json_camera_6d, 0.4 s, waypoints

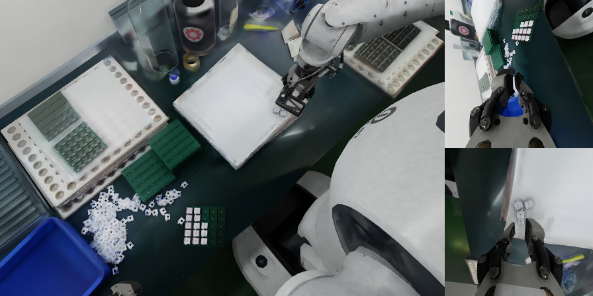R 199 -141 813, -14 49 86, -83 -53 17, 20. L -201 314 625, 37 -52 77, 22 85 48, 0. Camera 819, 0 -30 -95
{"right": {"position": [0.199, -0.141, 0.813], "rotation": [-0.543, 0.693, -0.475, -0.829, -0.533, 0.169], "gripper": 0.020}, "left": {"position": [-0.201, 0.314, 0.625], "rotation": [0.902, 0.010, -0.432, 0.218, 0.853, 0.475], "gripper": 0.000}}

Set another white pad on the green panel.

{"right": {"position": [0.200, -0.140, 0.829], "rotation": [-0.531, 0.700, -0.477, -0.837, -0.522, 0.164], "gripper": 0.020}, "left": {"position": [-0.201, 0.314, 0.625], "rotation": [0.902, 0.010, -0.432, 0.218, 0.852, 0.475], "gripper": 0.000}}
